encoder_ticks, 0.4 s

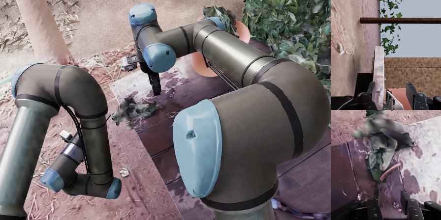R joints 119 -50 71 -111 -90 97, 574 173 89, -1 0 -100, 92 39 -1, 38. L joints 91 -12 127 -296 -108 91, 499 365 14, 96 -29 0, 0 0 100, 53. Camera -11 -23 833, 55 16 -82, 17 -98 -8
3405,1482,2859,783,1023,3156,38,3084,1910,3497,-1315,819,3079,53

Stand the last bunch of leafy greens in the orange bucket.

3318,1457,2878,788,1021,3071,38,2960,1937,3532,-1372,912,3079,53
